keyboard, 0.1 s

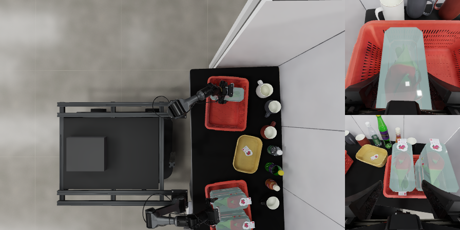R 230 1748 -521, 67 73 11, 16 1 -99, 98. L 315 1926 156, 54 84 -5, -8 -1 -100, 85. Camera 2011, -2 100 1, 100 2 0

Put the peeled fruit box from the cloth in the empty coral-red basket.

L> x10
